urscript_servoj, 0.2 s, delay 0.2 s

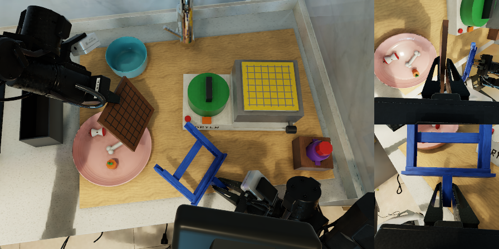R joints 40 111 -19 -80 23 -15, 266 -23 79, 32 87 -38, 89 -42 -21, 14. L joints -6 99 -104 57 -27 -6, 398 222 186, 16 -52 -84, -7 -86 51, 7. Camera 208 44 702, 30 4 -95, 13 -99 0
servoj([0.6965, 1.9455, -0.3364, -1.4036, 0.3977, -0.2673]) # right
rq_move(217) # right
servoj([-0.0980, 1.7333, -1.8223, 1.0014, -0.4776, -0.1124]) # left
rq_move(236) # left

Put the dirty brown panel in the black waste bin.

rq_move(255) # right
servoj([-0.1411, 1.6163, -1.7294, 0.9094, -0.1520, -0.1359]) # left
rq_move(255) # left
